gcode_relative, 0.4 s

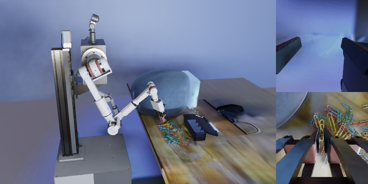R 510 -267 22, 34 21 -92, 51 -86 0, 7. L 284 432 -336, 30 0 -95, 1 -100 0, 78. Base. Camera 31 -1959 873, 16 92 -34, 98 -17 0

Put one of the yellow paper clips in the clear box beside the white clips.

T1 G91 G1 X-0.8 Y-0.6 Z15.6 A-0.2 B0.1 C0.4 S0.0
